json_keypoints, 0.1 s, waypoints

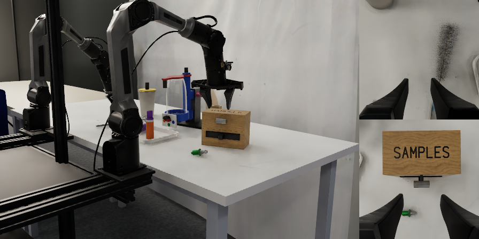R 351 -309 157, 33 13 -93, 41 -91 2, 57. L 337 274 76, 29 -9 -95, -16 -99 5, 35. Camera -523 -1103 349, 65 73 -20, 75 -66 0
{"right": {"points": [311.5, -324.6, 268.8, 335.3, -273.6, 156.2, 367.1, -343.4, 157.4]}, "left": {"points": [301.4, 285.0, 190.5, 332.3, 246.8, 77.6, 341.1, 301.4, 75.0]}}

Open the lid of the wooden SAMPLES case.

{"right": {"points": [320.9, -325.1, 248.6, 341.7, -273.1, 135.8, 374.5, -342.2, 136.0]}, "left": {"points": [285.2, 274.8, 199.0, 297.3, 230.1, 84.7, 309.6, 284.8, 78.6]}}
